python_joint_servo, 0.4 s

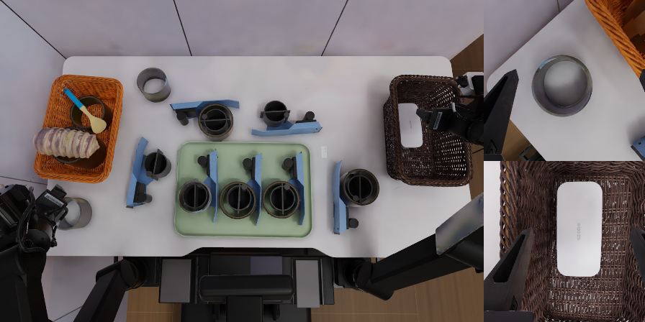R joints -25 111 -102 48 18 -20, 411 -461 150, 57 6 -82, 2 -100 -6, 72. L joints 26 67 -59 44 15 -20, 182 463 167, 38 48 -79, 76 -65 -2, 94. Camera 145 4 847, 20 1 -98, 1 -100 -1
right.servo_j([-0.432, 1.935, -1.778, 0.843, 0.317, -0.346])
right.gripper.move(0.072)
left.servo_j([0.448, 1.163, -1.027, 0.762, 0.268, -0.340])
left.gripper.move(0.094)

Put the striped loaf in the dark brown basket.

right.servo_j([-0.435, 1.939, -1.778, 0.847, 0.319, -0.349])
right.gripper.move(0.073)
left.servo_j([-0.037, 1.429, -1.197, 0.870, 0.737, -0.934])
